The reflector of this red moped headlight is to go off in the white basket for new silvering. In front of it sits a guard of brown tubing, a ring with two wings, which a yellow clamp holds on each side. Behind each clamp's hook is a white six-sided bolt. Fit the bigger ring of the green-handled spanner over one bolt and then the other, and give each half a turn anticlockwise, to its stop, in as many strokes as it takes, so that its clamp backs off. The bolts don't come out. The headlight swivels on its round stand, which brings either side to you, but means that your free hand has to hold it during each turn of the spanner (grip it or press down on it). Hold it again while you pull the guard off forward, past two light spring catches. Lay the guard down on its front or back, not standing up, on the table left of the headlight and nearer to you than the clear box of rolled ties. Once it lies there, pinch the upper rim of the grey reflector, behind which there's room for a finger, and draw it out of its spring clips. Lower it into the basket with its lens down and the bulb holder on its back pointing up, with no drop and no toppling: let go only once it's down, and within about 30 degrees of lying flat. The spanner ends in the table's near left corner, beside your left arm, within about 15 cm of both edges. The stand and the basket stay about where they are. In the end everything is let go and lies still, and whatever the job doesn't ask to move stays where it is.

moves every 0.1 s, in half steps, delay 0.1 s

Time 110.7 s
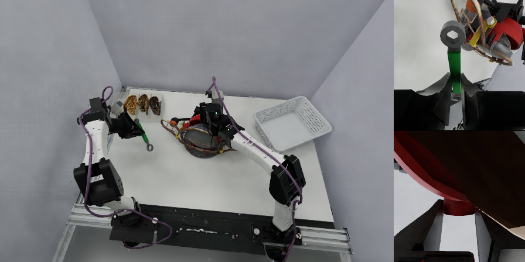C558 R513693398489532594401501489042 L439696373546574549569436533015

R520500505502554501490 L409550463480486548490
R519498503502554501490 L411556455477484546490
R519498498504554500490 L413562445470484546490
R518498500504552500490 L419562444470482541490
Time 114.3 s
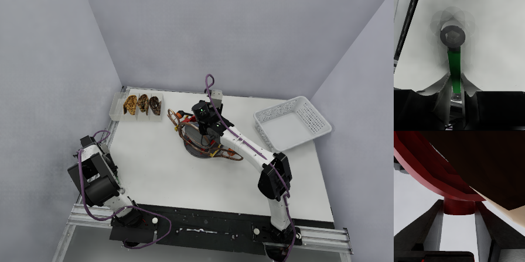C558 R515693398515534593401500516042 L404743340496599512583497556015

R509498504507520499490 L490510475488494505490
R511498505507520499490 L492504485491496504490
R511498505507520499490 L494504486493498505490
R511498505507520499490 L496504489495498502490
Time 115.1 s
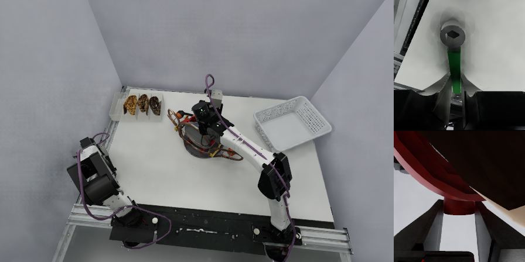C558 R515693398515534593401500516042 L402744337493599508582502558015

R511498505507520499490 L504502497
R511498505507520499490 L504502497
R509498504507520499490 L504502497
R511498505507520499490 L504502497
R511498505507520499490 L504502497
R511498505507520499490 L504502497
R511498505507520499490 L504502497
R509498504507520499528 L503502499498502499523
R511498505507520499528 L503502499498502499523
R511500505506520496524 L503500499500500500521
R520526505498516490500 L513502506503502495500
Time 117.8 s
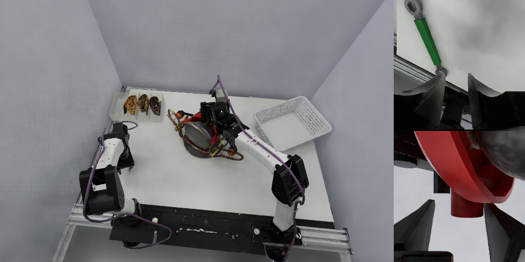C558 R516694399477532592403502476069 L422729343468594508586525544036

R479476480505444503500 L561416553543498526500
R479476479505444503500 L564414550545498522500
R478478478505444503500 L563414547547498519500
R479478476506444501500 L566410547551498514500
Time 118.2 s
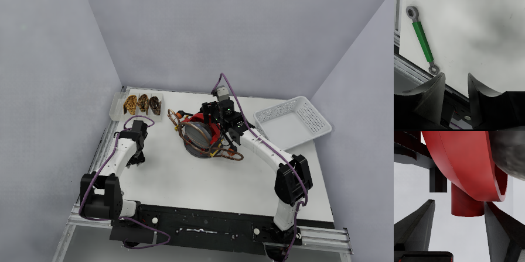C558 R516693399461533586409501458069 L433722348458588522585530543036

R479478474506444501500 L569408546553498511500
R479478474506444501500 L570408539553500506500
R482478473505444503500 L571402538555500501500
R484480474504444502500 L571400533555500496500
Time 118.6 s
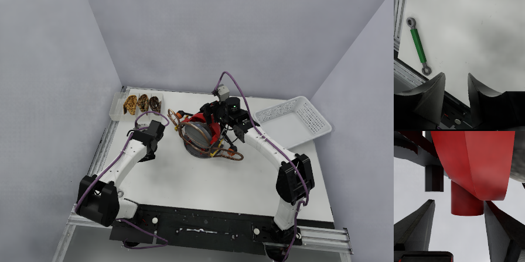C558 R515693398446532578418501442069 L444715351454580538586528543036

R484480474504444502500 L570400530555500494500
R483480476504444500500 L572396530555500489500
R479480479506444501500 L572394525554500487500
R478480482507446504500 L570390522551500483500
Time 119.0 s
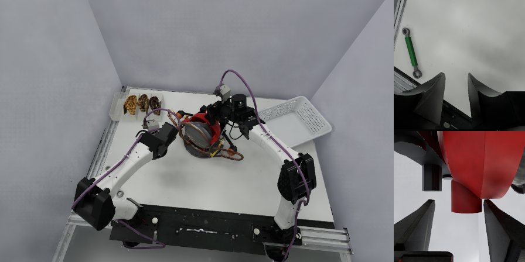C558 R516693396433534566430501428069 L455706354457572554588520544036

R479480485507446504500 L568384521551500479500
R479480483506444505500 L563380518551500474500
R482480482506444505500 L562380515549500473500
R483480480506444505500 L556374517547498470500
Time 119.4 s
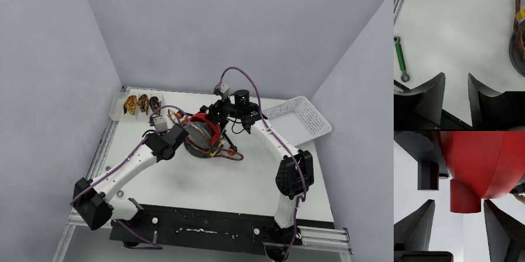C558 R515693396422534552444501417069 L465695355463564567590507543036

R485480477506446505500 L551370519543498468500
R485480477506446505500 L545366522541496467500
R486482475505456507500 L532396516531496473500
R487482476505454507500 L543416526523498480500
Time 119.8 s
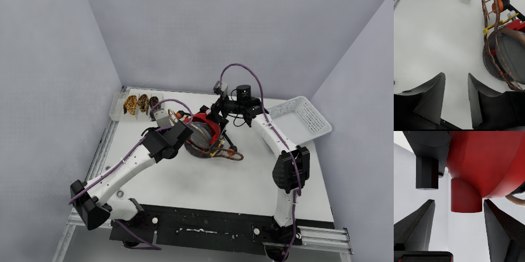C558 R515693396414535538460501409069 L471681358470557577590489543036

R489482472504454509500 L555436538516498486500
R489480477504450509500 L572438552515500487500
R492484476503458508500 L558444540515500487500
R493490474503468508500 L557452538514500489500
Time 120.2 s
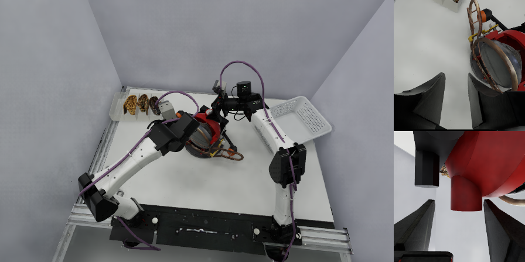C558 R515692396410535526473502404069 L479678364470556577589488543036

R495494470500476509500 L562456542514500489500
R493492474502480510500 L572460552513500491500
R494492477502482510500 L562466542512500490500
R495492479502484510500 L553470533512500490500
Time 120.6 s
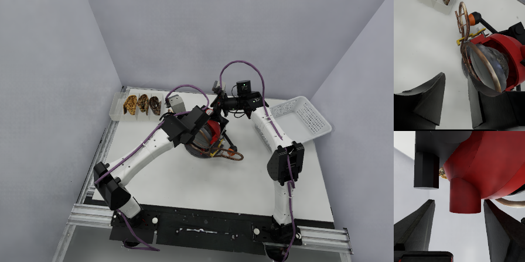C558 R515693395409535522477503403069 L487679371469556577589490543036

R495494479500486509500 L545462527513500488500
R495492479500486509500 L546458528513500487500
R495494479500486509500 L543462526513500488500
R495492479500486509500 L538466519512500490500
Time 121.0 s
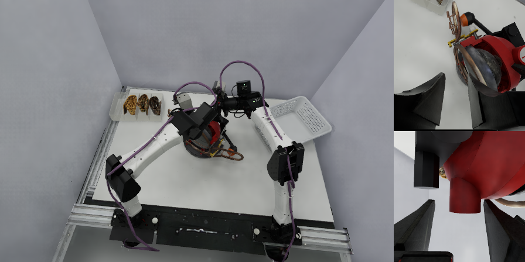C558 R515693395409534522478503402069 L492681376469557576589490544036

R496492482500486509500 L533464514512500490500
R497492483499490506500 L530460513513500488500
R497492487500492504500 L529458510513500488500
R498492490 L529460510513500488500
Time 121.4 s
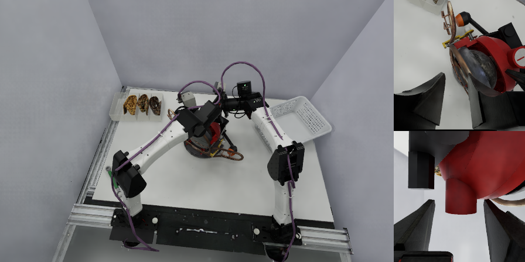C558 R515693393407531517483502401069 L494682378469557576589491544036

R500492496 L529460510513500488500
R499492497 L525460508512500490500
R500492500 L521458504512502490500
R500492500 L518454500513502488500
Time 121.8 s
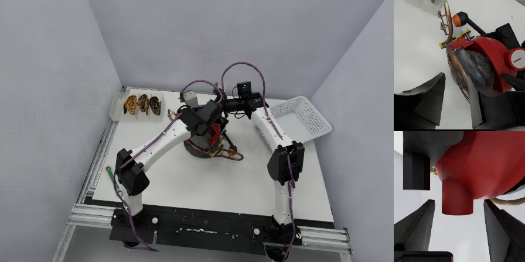C558 R515693392406531515484502401069 L496683380468557576589491544036

R500492500 L514454498513502488500
R500492500 L514454498514502489500
R500492500 L514454498513502488500
R500492500 L514454498513502488500
R500492500 L511456501512500490500
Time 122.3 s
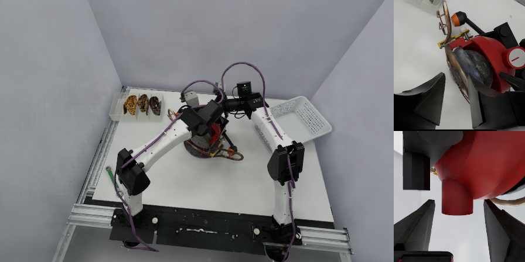C558 R515693392406531515484501401069 L497682379470556577590489543036

R502492501 L504466500511498492500
R502492501 L498478499507498495500
R500492500 L496488498
R500492500 L497496501
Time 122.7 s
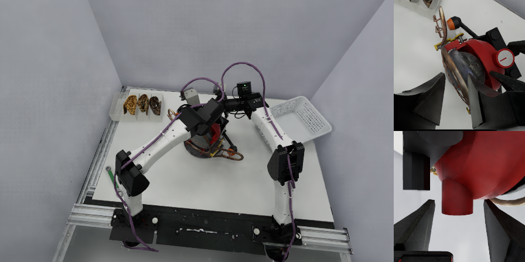C558 R515693392406531515484501401069 L498677379472554579589484543036

R500492500 L499504502
R502492501 L501510503
R502494501 L502510501
R499496502 L502510501
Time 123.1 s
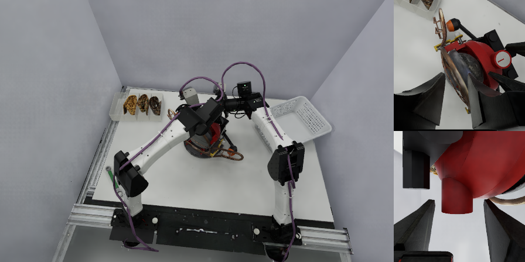C558 R515693392406531516484502401069 L498676379472553580589483543036

L500510500
L500510500
L500510500
L500510500
L500510500
R501500503500502500460 L500510500
R501500503500502500460 L500508500
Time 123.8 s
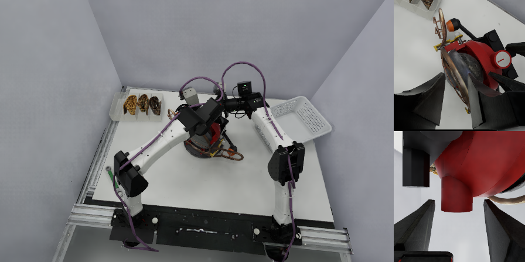C558 R515692392406531516484502401058 L498676379472553580589483543036

R501500503500502500470 L502506501
R498500495497498501487 L502504501
R499500497497498501487 L502504501
R499500497499498502487 L502504501
R500500496499514502490 L502504501
R503500495499530502490 L502504501
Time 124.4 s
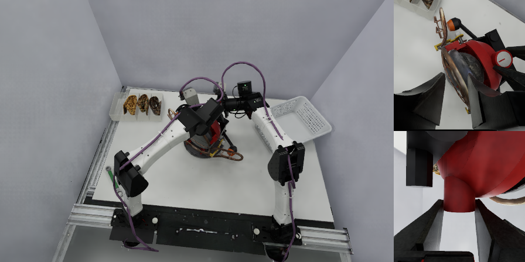C558 R515693393407531517483503402042 L498677379471554579589484543036

R505500494497544501490
R507500495497550501490
R510500494497552501490
R512500495497556501490
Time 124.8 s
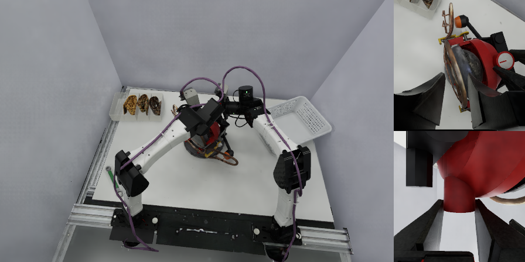C558 R515692393414530540459503409042 L498677379471554579589484543036

R511500496497542501490
R508502497496526500490
R505502498496514500490
R501502498497508501490
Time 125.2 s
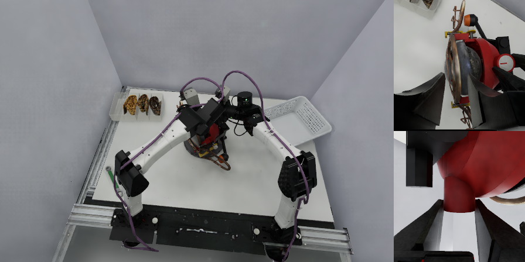C558 R515692392418530549449503414042 L498677379471554579589484543036

R502500496497508501490
R503502499497508501490
R503502499497508501490
hold
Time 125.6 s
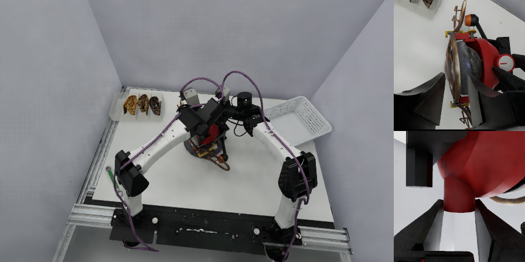C558 R515692392420530551447503415042 L498677379471554579589484543036

hold
hold
hold
hold
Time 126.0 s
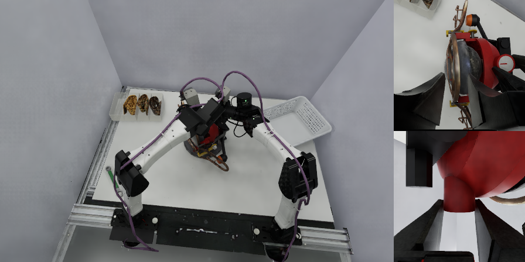C558 R516692392421531553445502416042 L498677379471554579589484543036

L497516510500496500500
L496532516500494500500
L496538521500492500500
L498548521499492502494
L496546522499492502494
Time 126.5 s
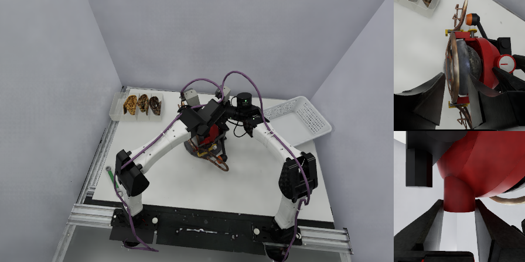C558 R516692392421530553445502416042 L499680380470554579588484544036

L492540521500492500495
L491534518502492501500
L492528516502494501500
L493528514
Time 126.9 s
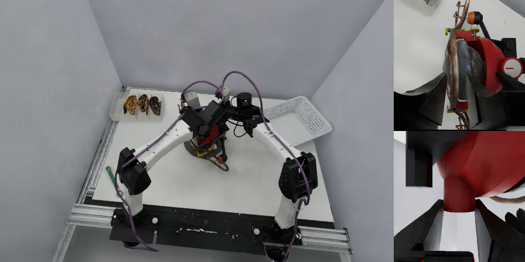C558 R516692392421530553445502416042 L499684382469555578587484546031

L492530512
L490532511
L491528509
L491518509
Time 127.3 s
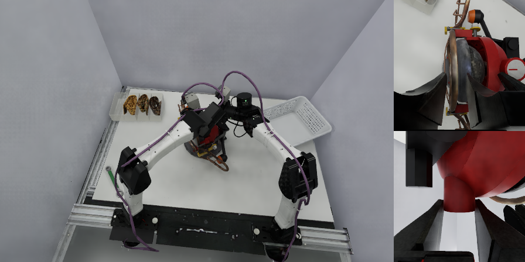C558 R516692392421530553445502416042 L499688382468555577587485546031

L491510509
L491508509
L489510508
L489510508
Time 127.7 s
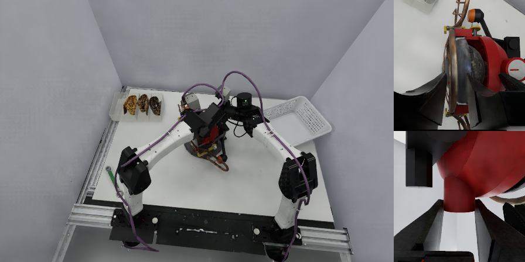C558 R516692392421530553445502416042 L499688383469555578587484546031

L490508506
L494504504
hold
hold
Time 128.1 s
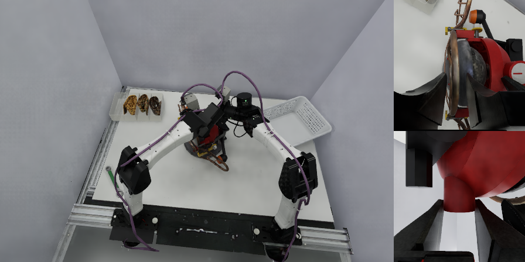C558 R516692392421530553445502416042 L498689383468554577587485547031

hold
hold
L498500499500500500469
L500500500500500500469
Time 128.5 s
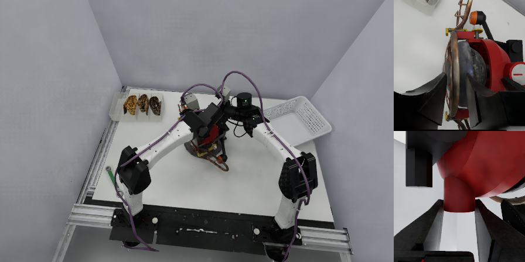C558 R516692392421530553445502416042 L498689384467554578587485547020

L500500500500500500481
L500500500500500500489
L500500500500500500489
L501500498500500500489
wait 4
L491500496
L482500491
L473502487
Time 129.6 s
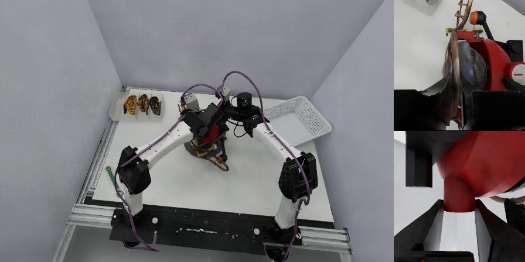C558 R516692392421530553445502416042 L497689383467554578587484547012

L467502481
L455502478
L443502471494500504490
L430500465492500507490
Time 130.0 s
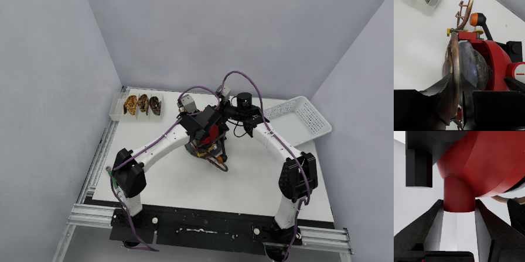C558 R516692392421530553445502416042 L495689382469552580586479547012

L425500462491500509490
L427496463490502511490
L443496471490504511490
L456492476491504509490
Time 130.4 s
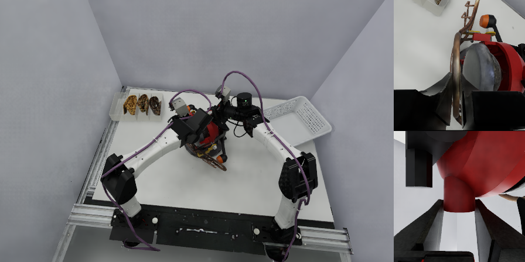C558 R516692392421530553445502416042 L487690379468553579585479549012

L456490476492506512490
L455490473492506512490
L452488471491506513490
L453486474491504513490
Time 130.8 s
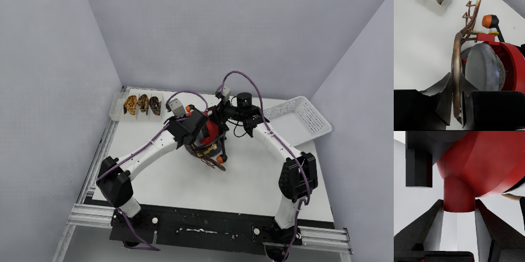C558 R516692392421530553445502416042 L484691377468553578585481549012

L460482478494504508490
L476464486
L491452496510504489490
L495452497511502487490
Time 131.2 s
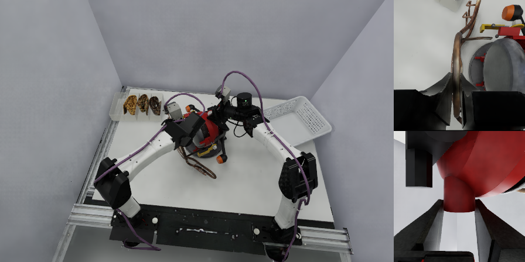C558 R516692392421530553445502416042 L479694374463556574587493549012

L499452502513502488490
L501454503513502487490
L503454504513502487490
L503452504513502487490
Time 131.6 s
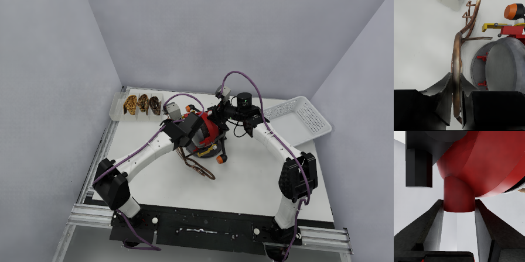C558 R516692392421530553445502416042 L478694373463557574587493549012

L505456507513500488490
L507466508510500489490
L508478511508500493490
L510484512505500494490
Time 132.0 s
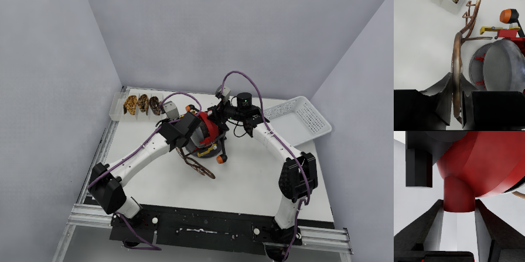C558 R516692392421530553445502416042 L477690373465555576587489548012

L510486512505500494490
L509486509504500496490
L508492506
L504500502
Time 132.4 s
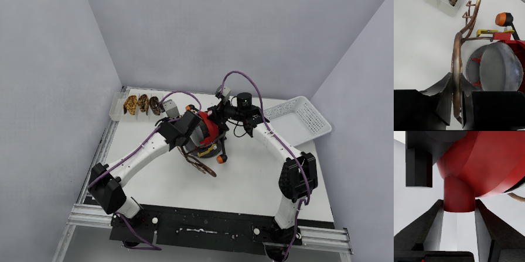C558 R516692392421530553445502416042 L478688374467554577587485548012

L502504501
L501506498
L501506498
L501506498
L501506498
L501506498
L500506500
L500506500
L500506500
L485490481501498498490
L468472462503498495490
L452458445504496491490
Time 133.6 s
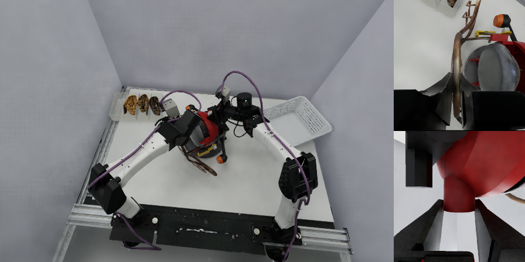C558 R516692392421530553445502416042 L478687374467554577587485548012

L428454433511492483490
L415464428513490478490
L419484439512488477490
L419500448512486477490
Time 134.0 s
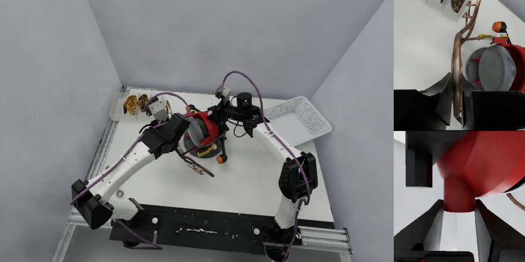C558 R516692392421530553445502416042 L467678364470551581583473548012

L423506457514486471490
L436512463514490471490
R500500500500490500490 L438516467516490468490
R499500502500484500490 L445518472521492466490
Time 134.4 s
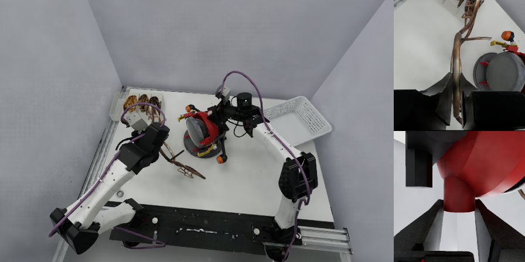C558 R516692392420530552446502416042 L451680355467549581574460554012

R496500500501476498490 L452528476522494464490
R495500502501472498490 L454536477521496466490
R495500502502472496490 L458536481523498467490
R495500502502472496490 L461538485526502466490
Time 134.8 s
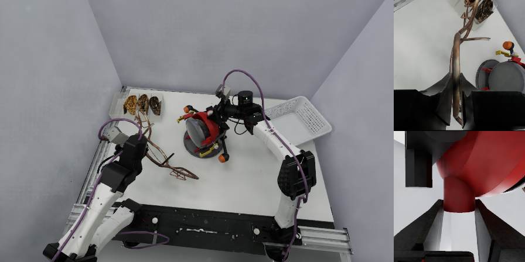C558 R515692392415530544454501411042 L440686348466548581564449557012

R496500500502480496490 L484522496522506473490
R496500500502478496490 L493524501525510472490
R496500500502474496490 L499526506527514473490
R494500499502474496490 L500534509526516470490
